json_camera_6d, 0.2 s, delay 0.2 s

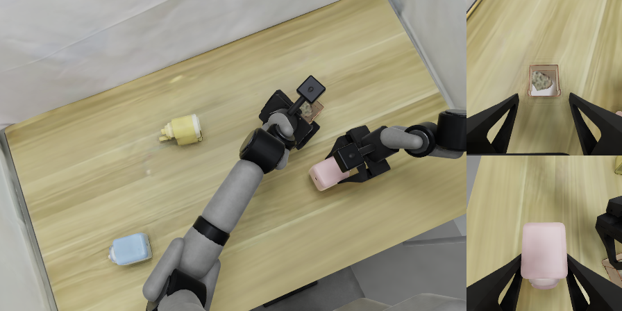R 218 28 888, -57 44 69, -43 -88 20, 53. L 147 -92 941, 47 -26 84, 70 69 -17, 73. Camera 945, 0 -24 -97
{"right": {"position": [0.218, 0.028, 0.888], "rotation": [-0.697, 0.183, -0.694, -0.431, -0.880, 0.200], "gripper": 0.053}, "left": {"position": [0.147, -0.092, 0.941], "rotation": [0.537, -0.672, -0.509, 0.701, 0.692, -0.173], "gripper": 0.073}}

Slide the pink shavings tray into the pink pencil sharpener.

{"right": {"position": [0.220, 0.030, 0.890], "rotation": [-0.703, 0.173, -0.690, -0.424, -0.881, 0.211], "gripper": 0.048}, "left": {"position": [0.147, -0.090, 0.944], "rotation": [0.540, -0.670, -0.508, 0.702, 0.692, -0.167], "gripper": 0.074}}
